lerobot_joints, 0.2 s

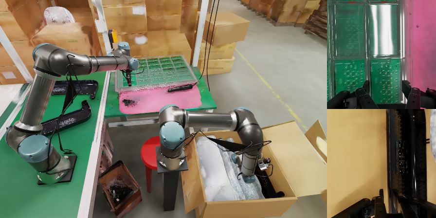R joints -4 6 71 -201 -90 -90, 84 -1064 375, -3 -57 -82, 5 82 -57, 20. L joints 51 -46 70 -114 -90 -133, 668 -73 834, 0 0 -100, -100 -6 0, 66. Camera -503 -207 1670, 71 -8 -70, -11 -99 0
{"right_j1.pos": -3.8, "right_j2.pos": 5.7, "right_j3.pos": 70.6, "right_j4.pos": -200.9, "right_j5.pos": -89.7, "right_j6.pos": -89.9, "right_grip.pos": 23, "left_j1.pos": 50.8, "left_j2.pos": -45.9, "left_j3.pos": 69.6, "left_j4.pos": -113.8, "left_j5.pos": -90.0, "left_j6.pos": -132.9, "left_grip.pos": 76}

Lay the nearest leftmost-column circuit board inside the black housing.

{"right_j1.pos": -3.9, "right_j2.pos": 6.6, "right_j3.pos": 69.4, "right_j4.pos": -200.2, "right_j5.pos": -89.6, "right_j6.pos": -89.9, "right_grip.pos": 23, "left_j1.pos": 50.8, "left_j2.pos": -45.8, "left_j3.pos": 69.5, "left_j4.pos": -113.8, "left_j5.pos": -90.0, "left_j6.pos": -132.9, "left_grip.pos": 76}
